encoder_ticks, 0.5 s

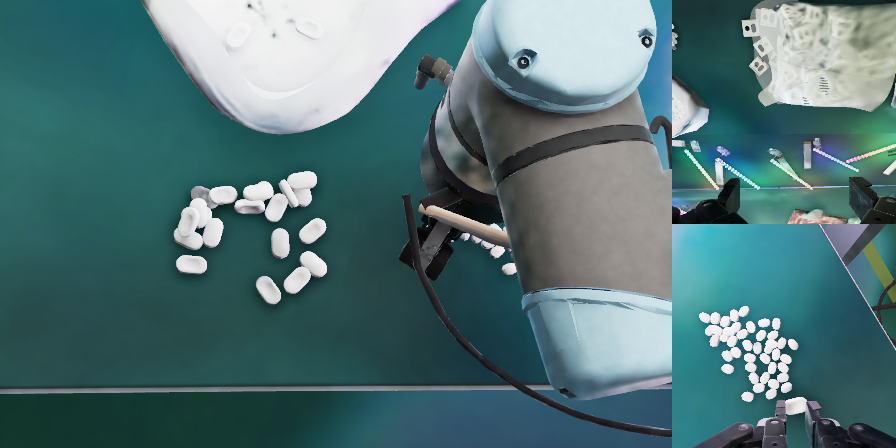R joints 102 -92 140 -139 -90 -47, 312 -102 31, 0 0 -100, -85 52 0, 20. L joints 72 -126 112 -102 -82 -17, 371 362 418, 47 0 -88, -1 100 0, 87. Camera 96 41 790, 27 -8 -96, 0 -100 9
3207,1006,3644,470,1024,1519,20,2867,609,3322,885,1116,1859,87

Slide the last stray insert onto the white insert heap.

3279,1037,3612,469,1023,1590,0,2867,609,3322,885,1116,1859,87
